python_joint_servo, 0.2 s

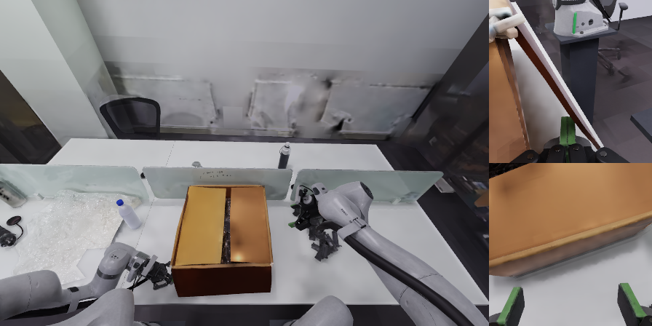R joints 34 -41 -48 -147 10 122 -85, 411 -300 328, 16 59 -79, 96 -26 0, 91. L joints -75 -54 120 -157 4 118 135, 209 211 96, -34 -90 -25, -93 36 0, 1. Camera -60 -64 1152, 70 -3 -72, -2 -100 3
right.servo_j([0.601, -0.711, -0.833, -2.563, 0.180, 2.134, -1.486])
right.gripper.move(0.091)
left.servo_j([-1.307, -0.941, 2.096, -2.733, 0.069, 2.060, 2.357])
left.gripper.move(0.001)

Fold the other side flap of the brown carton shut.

right.servo_j([0.601, -0.712, -0.833, -2.563, 0.179, 2.134, -1.486])
right.gripper.move(0.090)
left.servo_j([-1.189, -0.906, 2.009, -2.787, 0.055, 1.901, 2.364])
